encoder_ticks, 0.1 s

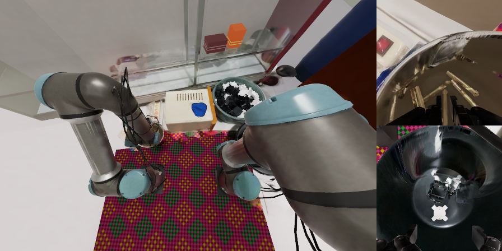R joints 16 -97 132 -125 -90 21, 227 -571 94, -1 0 -100, 100 -8 -1, 87. L joints 91 -45 143 -194 -98 -127, 372 349 -172, 11 -14 -98, -80 -60 0, 17. Camera 67 9 747, 38 1 -93, 2 -100 -1
2230,949,3547,624,1021,2283,87,3079,1531,3680,-160,931,607,17

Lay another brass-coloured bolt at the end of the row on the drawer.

2230,949,3547,624,1021,2283,88,3079,1538,3677,-165,932,605,17
